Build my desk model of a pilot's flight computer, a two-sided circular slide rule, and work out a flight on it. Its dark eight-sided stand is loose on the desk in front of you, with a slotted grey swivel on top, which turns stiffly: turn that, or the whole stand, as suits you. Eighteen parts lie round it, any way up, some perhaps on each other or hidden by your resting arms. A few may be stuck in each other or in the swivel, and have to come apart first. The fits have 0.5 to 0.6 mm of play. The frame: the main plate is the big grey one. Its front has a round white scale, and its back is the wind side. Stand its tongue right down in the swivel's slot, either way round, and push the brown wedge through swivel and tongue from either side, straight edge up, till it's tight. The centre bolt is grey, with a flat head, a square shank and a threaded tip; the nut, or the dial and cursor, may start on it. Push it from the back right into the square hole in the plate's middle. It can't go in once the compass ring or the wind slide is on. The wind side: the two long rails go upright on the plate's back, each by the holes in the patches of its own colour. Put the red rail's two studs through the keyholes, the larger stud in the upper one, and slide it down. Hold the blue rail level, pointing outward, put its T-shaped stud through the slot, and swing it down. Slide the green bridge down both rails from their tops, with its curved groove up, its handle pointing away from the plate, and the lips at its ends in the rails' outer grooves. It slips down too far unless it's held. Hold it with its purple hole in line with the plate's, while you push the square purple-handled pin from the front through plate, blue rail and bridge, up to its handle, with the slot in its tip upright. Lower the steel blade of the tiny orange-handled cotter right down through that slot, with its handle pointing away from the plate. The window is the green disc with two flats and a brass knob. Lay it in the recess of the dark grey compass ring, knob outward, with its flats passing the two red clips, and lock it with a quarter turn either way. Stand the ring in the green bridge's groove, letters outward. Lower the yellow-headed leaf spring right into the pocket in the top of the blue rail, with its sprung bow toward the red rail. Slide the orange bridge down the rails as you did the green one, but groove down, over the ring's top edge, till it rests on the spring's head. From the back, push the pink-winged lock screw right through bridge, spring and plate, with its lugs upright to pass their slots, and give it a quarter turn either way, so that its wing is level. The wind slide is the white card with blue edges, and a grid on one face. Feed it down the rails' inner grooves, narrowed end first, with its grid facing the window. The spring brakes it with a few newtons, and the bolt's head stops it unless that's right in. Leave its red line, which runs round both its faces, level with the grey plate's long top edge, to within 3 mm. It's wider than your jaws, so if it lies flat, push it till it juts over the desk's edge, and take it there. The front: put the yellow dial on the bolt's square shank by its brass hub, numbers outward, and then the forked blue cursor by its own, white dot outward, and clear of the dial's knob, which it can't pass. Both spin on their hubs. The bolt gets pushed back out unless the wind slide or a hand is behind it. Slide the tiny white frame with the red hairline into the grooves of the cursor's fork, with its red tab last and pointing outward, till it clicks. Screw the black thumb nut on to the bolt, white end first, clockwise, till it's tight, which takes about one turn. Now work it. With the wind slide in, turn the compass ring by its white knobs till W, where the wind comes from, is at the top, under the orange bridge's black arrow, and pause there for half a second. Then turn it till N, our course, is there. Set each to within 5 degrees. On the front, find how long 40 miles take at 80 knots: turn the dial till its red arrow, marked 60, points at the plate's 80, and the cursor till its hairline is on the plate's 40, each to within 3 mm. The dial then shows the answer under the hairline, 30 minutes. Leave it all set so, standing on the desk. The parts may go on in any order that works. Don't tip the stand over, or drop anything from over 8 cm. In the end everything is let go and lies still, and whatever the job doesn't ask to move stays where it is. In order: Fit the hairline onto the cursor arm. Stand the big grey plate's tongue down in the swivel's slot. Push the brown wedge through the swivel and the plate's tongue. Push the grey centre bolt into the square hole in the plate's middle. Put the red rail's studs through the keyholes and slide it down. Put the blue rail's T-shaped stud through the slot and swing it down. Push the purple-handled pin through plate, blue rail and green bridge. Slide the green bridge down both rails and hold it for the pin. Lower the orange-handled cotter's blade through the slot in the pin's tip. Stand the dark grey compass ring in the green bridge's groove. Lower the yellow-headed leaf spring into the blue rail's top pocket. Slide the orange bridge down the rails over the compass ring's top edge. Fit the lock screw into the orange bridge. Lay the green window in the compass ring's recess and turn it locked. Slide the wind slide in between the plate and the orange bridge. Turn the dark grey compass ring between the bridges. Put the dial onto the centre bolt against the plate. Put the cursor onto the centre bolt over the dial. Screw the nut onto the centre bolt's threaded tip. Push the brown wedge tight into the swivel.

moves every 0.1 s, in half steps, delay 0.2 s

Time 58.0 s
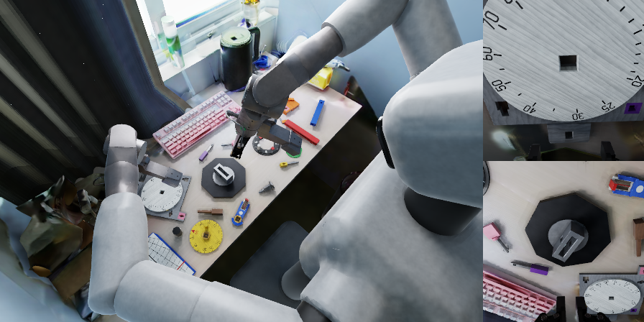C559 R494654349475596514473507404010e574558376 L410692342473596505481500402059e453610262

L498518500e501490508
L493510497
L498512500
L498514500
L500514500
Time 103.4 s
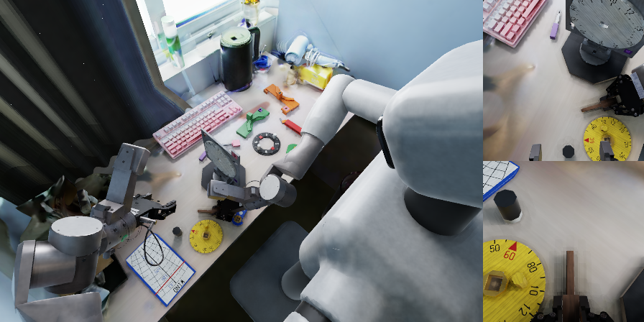C559 R476699321429570502502499600016e569621377 L451643309517578560596501472057e464595192

L501540591519526493500e458548571
L513558599521530491500e460566583
L525576599523530489500e471584589
L542594591522528485500e487600589
L554612579519526481500e507610586
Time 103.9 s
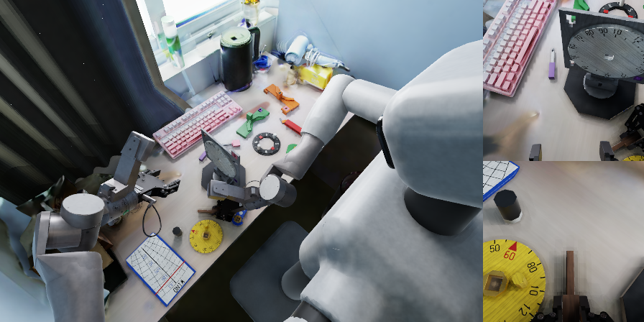C559 R476699321429570502502499600016e569621377 L451651330533566567587505451057e456606207

L570620564519524479500e524612579
L579622545517520477500e538606567
L583618528513516478500e548596554
L579604515510512482500e551580541
L568578506506508485500e543560528
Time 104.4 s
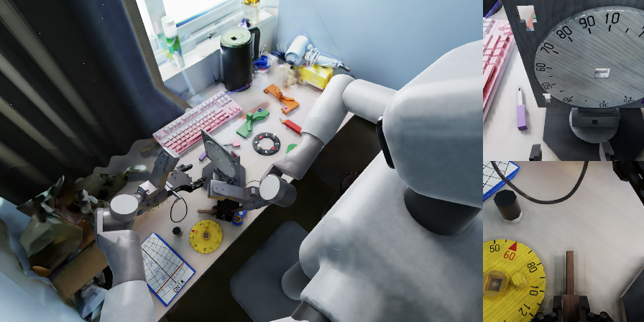C559 R476699321429570502502499600016e569621377 L467679347558547567575504433057e458631226

L543546502502504490500e529534516
L516518502e511514506
L502502502
hold
hold
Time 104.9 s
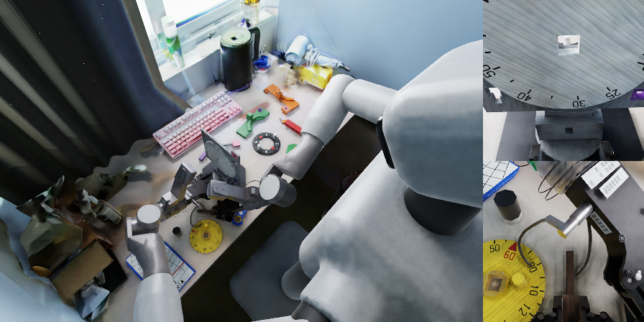C559 R476699321429570502502499600015e569621377 L478693348565539565571500430057e466642232

hold
L503500504500500500469
L505500505500500500469
L507500507500500500480
L510500511
L512500510
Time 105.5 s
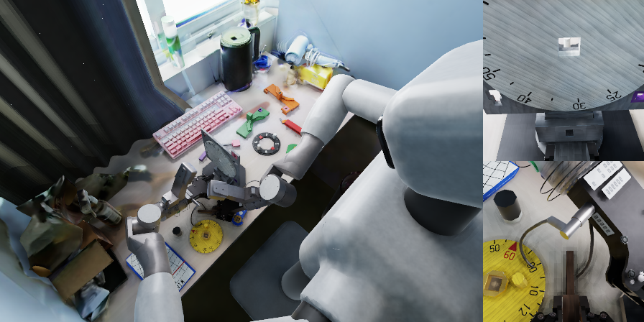C559 R476699321429570502502499600015e569621377 L479693348565539565571500430029e466642232

L507500507
L505500505
L505502505
L505502503e492490503
L505502503e490490501
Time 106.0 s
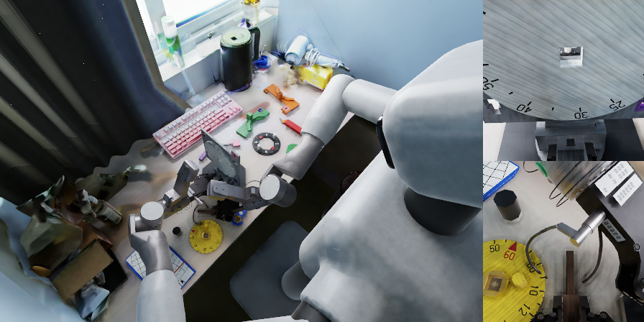C559 R476699321429570502502499600015e569621377 L480692350565539566571500430026e466643233

hold
hold
hold
hold
R500492500
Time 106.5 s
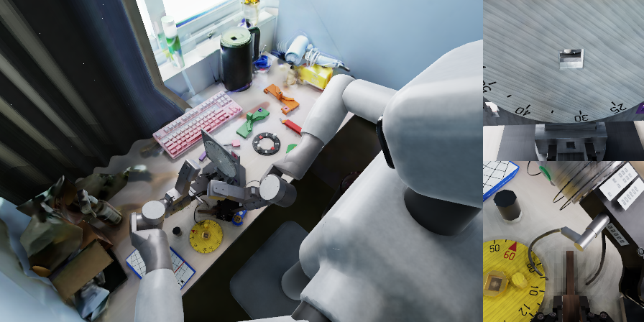C559 R476699321429570502502499600015e569621377 L481693351565539565571500430026e465642234

R500486500
R500478500
R500478500
R498484500
R498492500
hold
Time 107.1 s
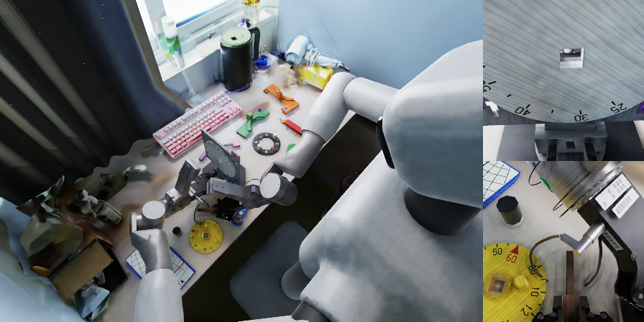C559 R476696321429570503503499600015e569620377 L481693351565539565571500430026e465642234

hold
R508494501498496502490e511494508
R526486500493488505490e536484527
R552472498485480510490e569470544
R577452491478474515490e599456552
R599432473474470518490e618448549
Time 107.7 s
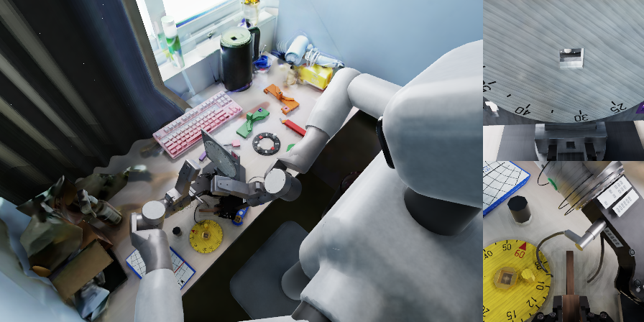C559 R480693320427568495496503600015e575617381 L481693351565539565571500430026e465642234

R607414460473468520490e627448538
R602404451473470520490e621452523
R582412455478478515490e598464510
R550438470485488510490e563478503
R519472489495496505490e526490500
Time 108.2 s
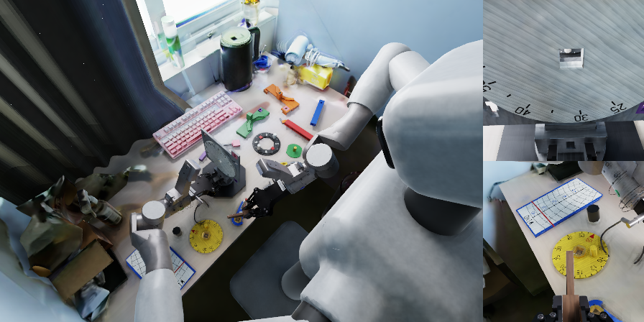C559 R503673309423549459466523591015e601607390 L481693351565539565571500430026e465642234

R504494499
hold
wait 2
R500500502e504500499
R496500511501496504490e510500499
R489500524503494506490e518500497
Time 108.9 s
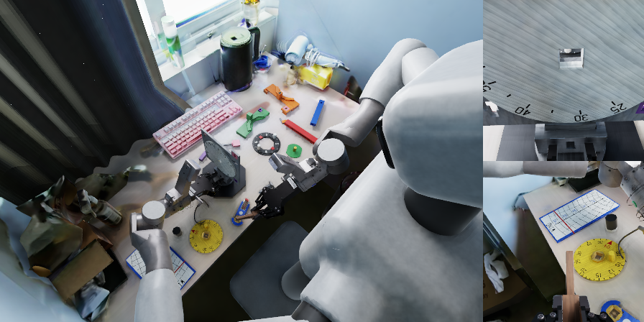C559 R508668307423545455462525589015e609604390 L481693351565539565571500430026e465642234

R484504543505494507490e528502496
R486508557505490507490e534502495
R490516570507488507490e540500494
R496520585511490504490e543500492
R510524594512490502490e547498489
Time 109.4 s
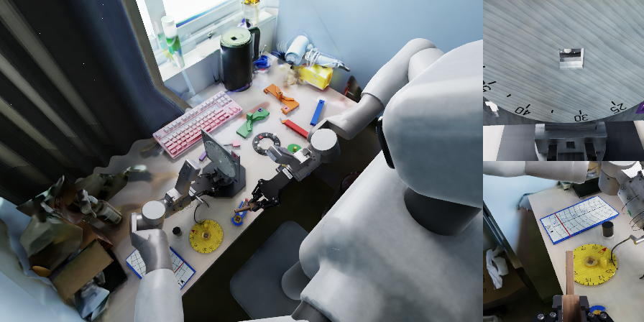C559 R506668314425542448452520585015e615604389 L481693351565539565571500430026e465642234

R523526602514488498490e547496489
R534530606513488494490e547496487
R542530607513492492490e542496486
R549530602510494488490e540494486
R552526591508494489490e534496487
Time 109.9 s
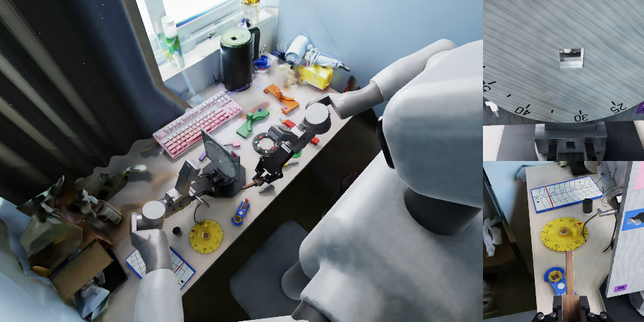C559 R512674337433548443441511580015e626603387 L481693351565539565571500430026e465642234

R550522578508496489490e529496488
R541516559507498491490e523496491
R523508535e513498494
R508504515e504500497
R503502504
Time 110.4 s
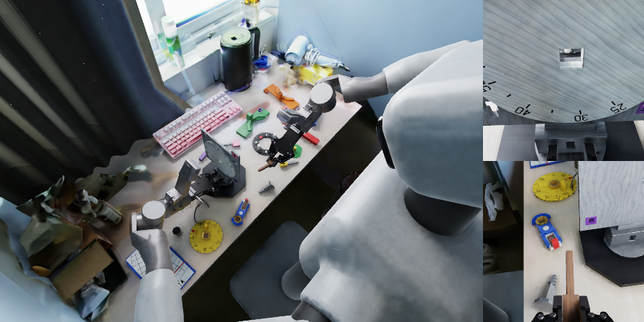C559 R524679355441558444437511577015e633602384 L481693351565539565571500430026e465642234

hold
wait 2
R491510509502498498490e487504506
R463530526510494497490e450516519
R425550539518488495490e407530530
R397556542519484495490e377540528
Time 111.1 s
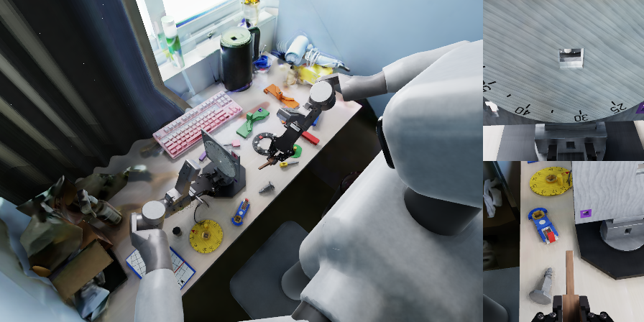C559 R523681358442560444437510577015e630603384 L481693351565539565571500430026e465642234

R384550533518486495490e367542518
R391540518514490498490e383536505
R426524505508494499490e423524497
R467510499e467512497
R492504499
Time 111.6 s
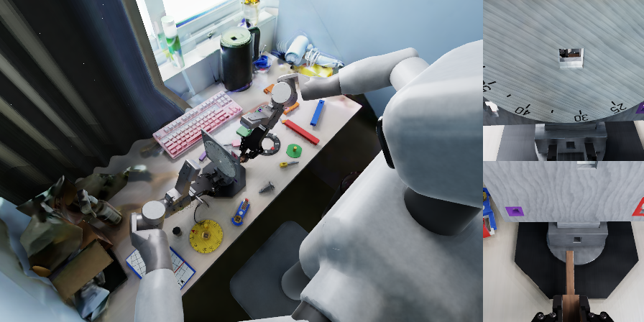C559 R499692367450569448429502570016e605611389 L481693351565539565571500430026e465642234

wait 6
R500500498
R500500498500500502490
R495498495
R495498491
R495498493
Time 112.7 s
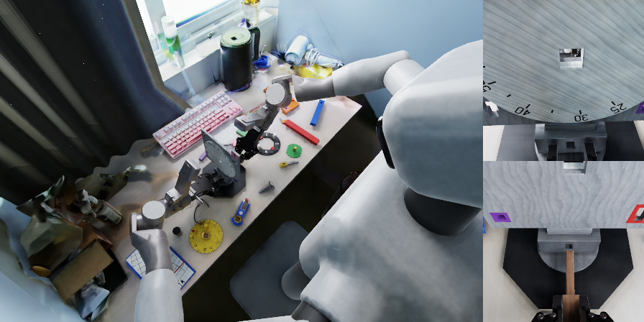C559 R496693366450570449429501570016e601612389 L481693351565539565571500430026e465642234

R495498493
R493498493
R493498491
R495498493
R495498493
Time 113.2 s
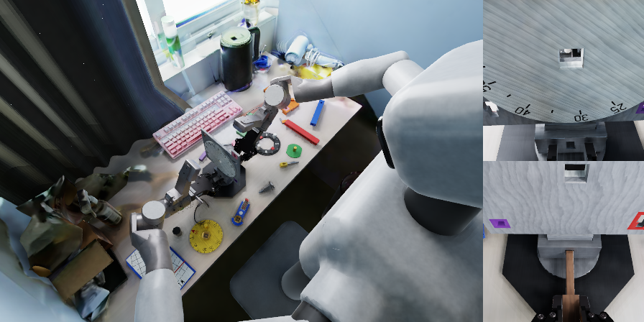C559 R495693365450570449429501570016e601612389 L481693351565539565571500430026e465642234

R493498493
R493498491
R495498493
R495498493
R493498491
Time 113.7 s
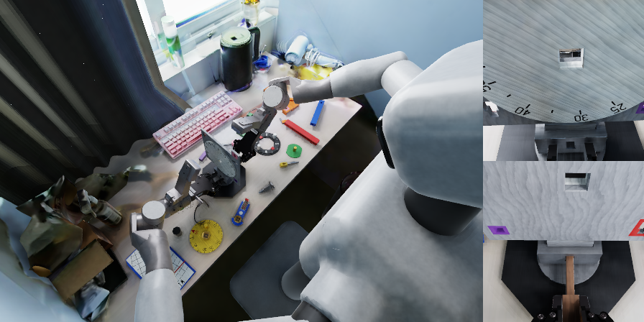C559 R494693364450570449429501570016e600613389 L481693351565539565571500430026e465642234

R493498491
R495498493
R495498495
R497498494
R497498496
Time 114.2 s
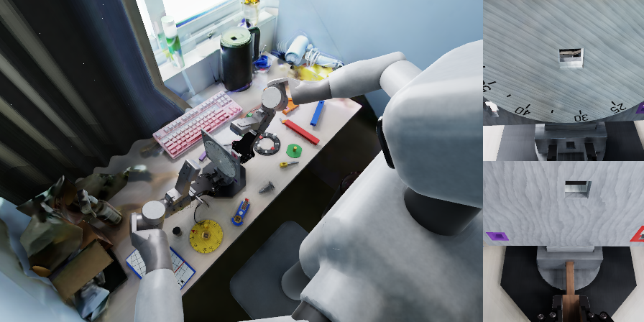C559 R493693363450570449429501570016e599613388 L481693351565539565571500430026e465642234

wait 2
R497498496
R497498494498500498490
R493498491
R490498489
R490498489
R493498491
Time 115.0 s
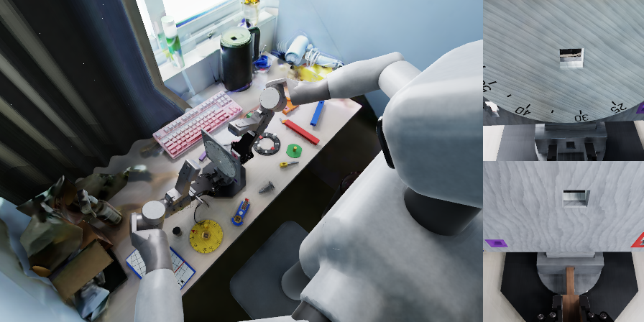C559 R491693361451570448429502570016e598613388 L481693351565539565571500430026e465642234

R493498493
R493498493
R493498491
R493498491
R493498493
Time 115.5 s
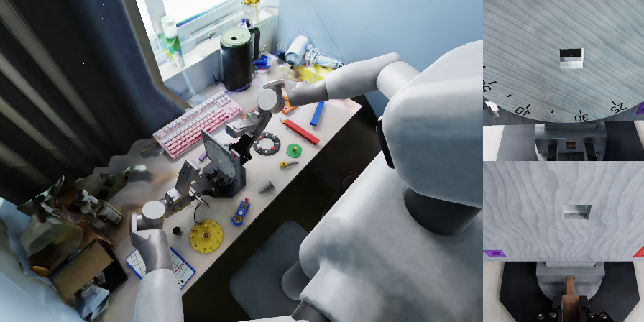C559 R490693360451570448429502570016e596613388 L481693351565539565571500430026e465642234

R493498493
R495498493
R495498493
R493498493
R493498491
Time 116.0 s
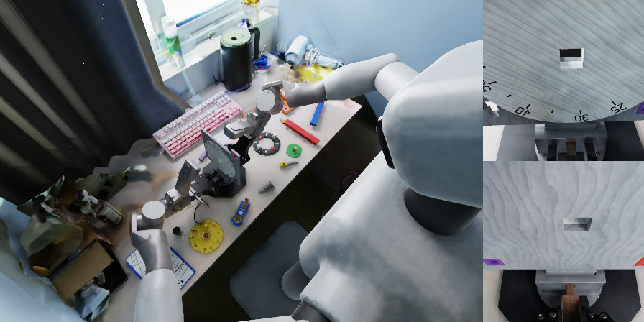C559 R489693359451570448429502570016e595614388 L481693351565539565571500430026e465642234

R493498491
R493498491
R492498489
R493498491
R495498491
R495498491
R495498491
R495498491
R495498491
R495498491
R495498491
R495498491
R495498491
R495498491
R495498491
R495498491
R497498496
R500500500
R500500500498500502514
R500500500498500502508
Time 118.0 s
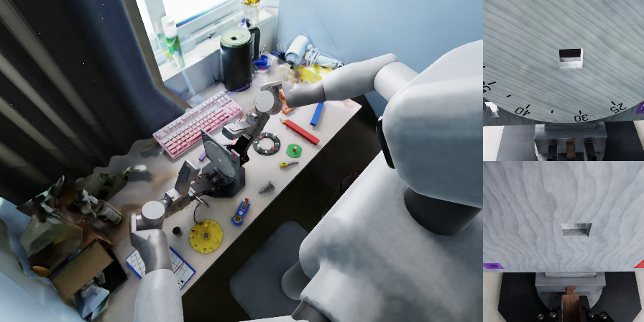C559 R488693358451570448429502570016e594614388 L480693351565539565571500430026e465641233

R500500500500500500506
hold
hold
hold
R500494500 L497500496
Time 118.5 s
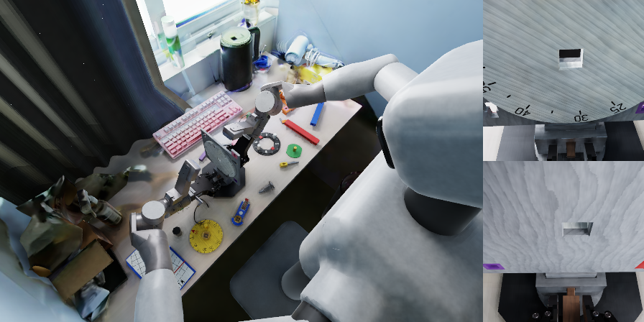C559 R488693358451570448429502570024e595614388 L481693351565539565571500430026e465641233

R500490500 L493500493
R500488500 L490498489
R498488500 L486500488
R498490500 L482502487
R500490500 L482502488
R500492500 L482502488
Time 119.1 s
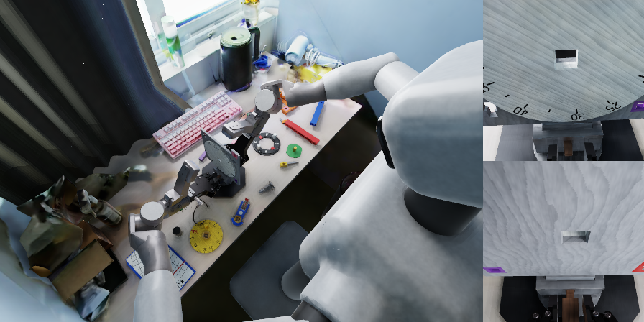C559 R488691358451570448429502570024e595613388 L480692350565538565570500429026e465641233

R500492500 L482502488
R500492500 L482502488
R500492500 L484502490e489486494
R500492500 L484504490e489486494
R500494500 L484506490
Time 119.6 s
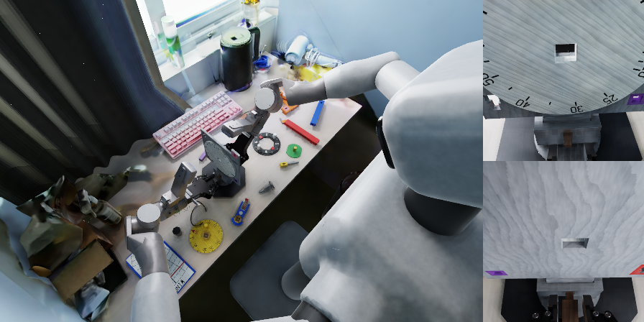C559 R487690358451570448429502570024e595613388 L479691348566538565570500429026e464640232

R500494502 L484504490
R502494502 L484502490
R500494500 L484502490
R500494500 L484502490
R500494500 L482500490
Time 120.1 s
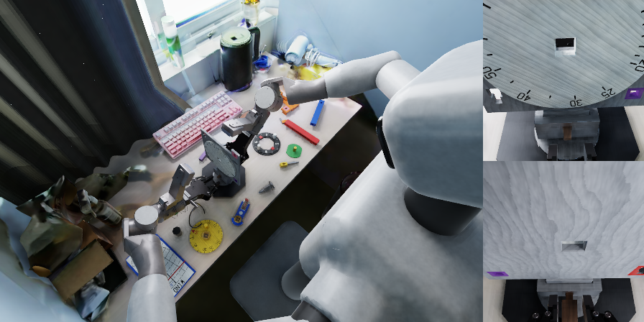C559 R487689358451570448429502570024e595612388 L477691347565538565570500429026e463639231

R500494500 L482500490
L485502492
L487502496
L489502496
L489502496
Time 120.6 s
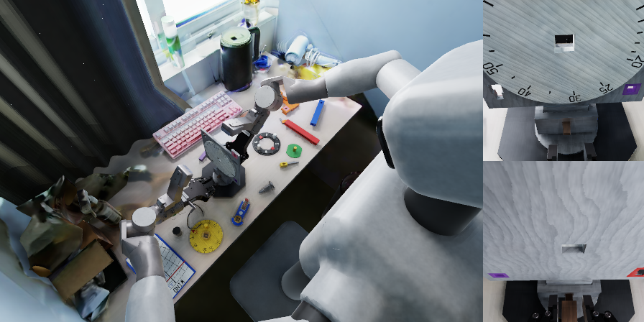C559 R487688358451570448429502570024e595612388 L476691345565538565570500429026e463638230

L489502496
L489502496
L489502496
L489502496
L493502497
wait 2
R510498502499502504500e516498502
